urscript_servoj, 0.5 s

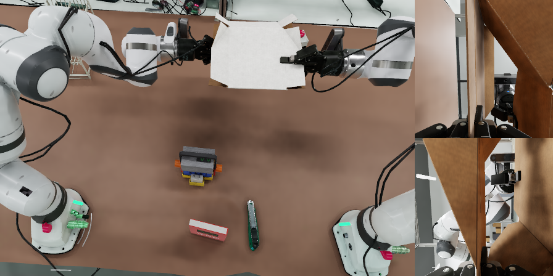R joints 24 -4 -17 -142 95 96 -48, 426 -192 380, -2 100 0, 0 0 -100, 4. L joints -27 27 -6 -111 -114 113 54, 526 -19 295, 4 -100 -1, -1 -1 100, 4. Camera -200 1 1110, 43 3 -90, 8 -100 1
servoj([0.4238, -0.0667, -0.2929, -2.4705, 1.6502, 1.6761, -0.8449]) # right
rq_move(245) # right
servoj([-0.4731, 0.4699, -0.1054, -1.9314, -1.9946, 1.9729, 0.9382]) # left
rq_move(244) # left

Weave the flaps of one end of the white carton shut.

servoj([0.4244, -0.0688, -0.2920, -2.4708, 1.6508, 1.6777, -0.8432]) # right
rq_move(254) # right
servoj([-0.4740, 0.4669, -0.1378, -2.0280, -2.0489, 1.9583, 1.0435]) # left
rq_move(254) # left
